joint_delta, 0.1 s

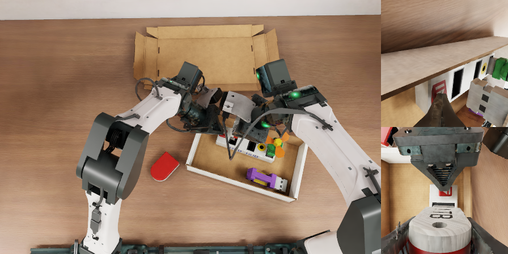R joints 18 94 71 -51 -20 -49, 320 -89 131, 14 41 -90, 94 -35 -1, 47. L joints -25 123 85 -41 44 -12, 336 -45 49, -20 -68 -70, -22 -67 71, 0. Camera 33 30 886, 35 1 -94, -1 -100 -1

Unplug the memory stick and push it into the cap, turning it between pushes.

R507476516463502507489 L490504500485458494500
